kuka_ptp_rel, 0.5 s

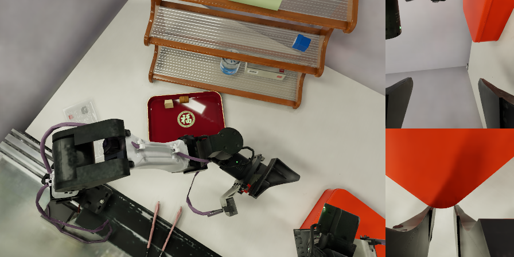R joints 9 72 39 -48 20 60, 202 -307 51, 21 -32 -93, -82 -57 1, 22. L joints -53 120 63 46 44 99, 301 -169 151, -4 -99 -12, 2 12 -99, 86. Camera 150 -2 761, 23 14 -96, 51 -86 0

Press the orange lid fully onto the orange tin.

R: PTP_REL {A1 0.50, A2 -0.10, A3 0.15, A4 -0.49, A5 0.15, A6 0.20}
R: GRIP(22.4)
L: GRIP(86.0)
